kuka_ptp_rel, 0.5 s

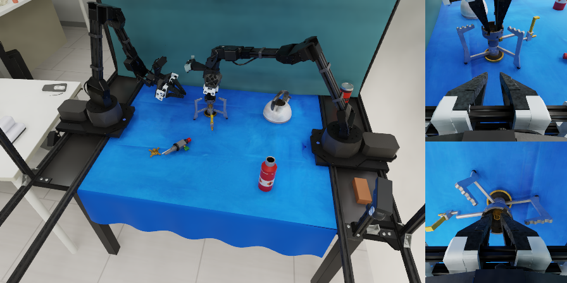R joints -19 35 -25 8 71 -22, 149 56 86, -9 16 -98, 100 3 -9, 14. L joints 64 18 57 -99 69 165, 171 182 79, -17 -94 -31, -98 18 -1, 18. Camera -819 -128 792, 70 13 -70, 17 -99 -1

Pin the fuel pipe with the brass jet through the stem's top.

R: PTP_REL {A1 0.09, A2 -1.06, A3 -2.57, A4 -0.41, A5 3.55, A6 0.52}
R: GRIP(13.5)
L: GRIP(19.1)
